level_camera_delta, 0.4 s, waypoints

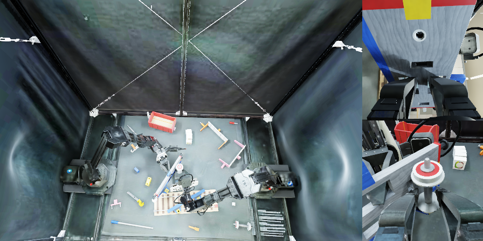R 17 1130 264, -26 25 93, 97 6 25, 24. L -36 1124 235, 51 -2 -86, -2 -100 1, 15. Camera 1235, 2 89 45, 100 -2 0

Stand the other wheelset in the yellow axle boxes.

R525470445496496494501 L500501500500500500485
